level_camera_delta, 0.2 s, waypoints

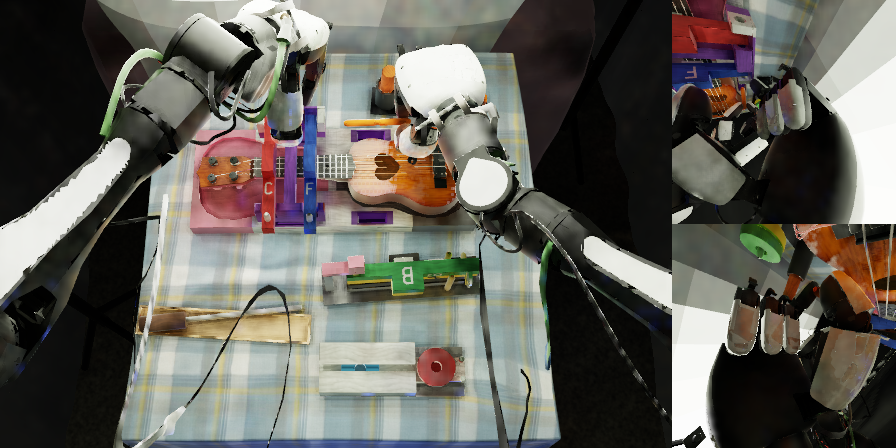R 60 806 429, -64 76 10, 0 13 -99, 6, tips 41 90 67, 44 64 77, 26 79 3, 39 82 -12, 57 74 -22. L -69 753 413, 29 88 -39, 21 34 92, 52, tips 21 -112 83, 23 -38 89, 19 -76 14, 35 -76 4, 52 -75 -7. Camera 869, -3 94 34, 100 3 0

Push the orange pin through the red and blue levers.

R494498501501501500494t500500500i500500500 L500500500500500500506t500500500i500500500
